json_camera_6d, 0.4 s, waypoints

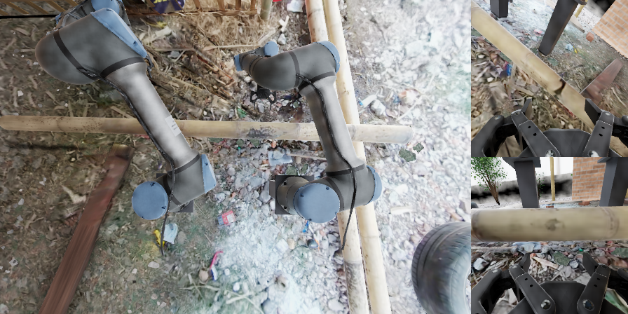R 155 -269 1050, -4 99 12, -100 -5 8, 88. L -463 -381 900, 14 85 51, -80 40 -44, 87. Camera 1159, -2 -9 -100
{"right": {"position": [0.155, -0.269, 1.050], "rotation": [-0.090, 0.119, -0.989, -0.995, -0.053, 0.084], "gripper": 0.088}, "left": {"position": [-0.463, -0.381, 0.900], "rotation": [0.579, 0.345, -0.739, -0.803, 0.398, -0.443], "gripper": 0.087}}

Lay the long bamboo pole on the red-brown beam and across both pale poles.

{"right": {"position": [0.155, -0.269, 1.050], "rotation": [-0.089, 0.119, -0.989, -0.995, -0.052, 0.084], "gripper": 0.088}, "left": {"position": [-0.440, -0.332, 1.032], "rotation": [0.119, 0.282, -0.952, -0.993, 0.059, -0.107], "gripper": 0.087}}
